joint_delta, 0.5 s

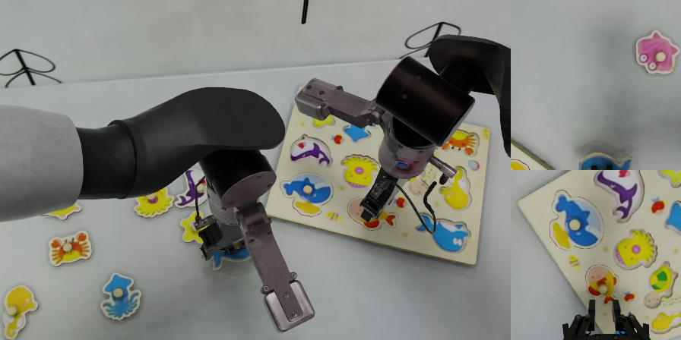R joints 97 26 -128 -80 103 57 1, 448 -147 57, 0 0 -100, 76 -65 0, 21. L joints -97 12 127 -86 -13 3 -56, 392 48 50, -1 1 -100, -45 89 2, 11. Camera 115 21 847, 44 0 -90, 0 -100 0

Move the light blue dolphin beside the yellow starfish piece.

R500500500500500500500501 L522466495503597393515489
